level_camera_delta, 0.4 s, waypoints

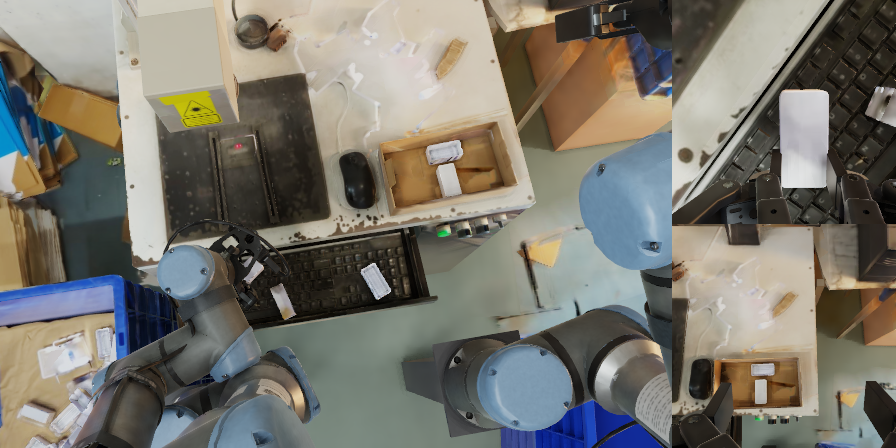R 289 512 356, -7 88 46, 98 -2 18, 87. L -189 1031 153, 6 99 11, 72 3 -69, 31. Camera 1013, 0 97 25, 100 0 0

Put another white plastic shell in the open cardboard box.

R500500500 L572430524499516501470
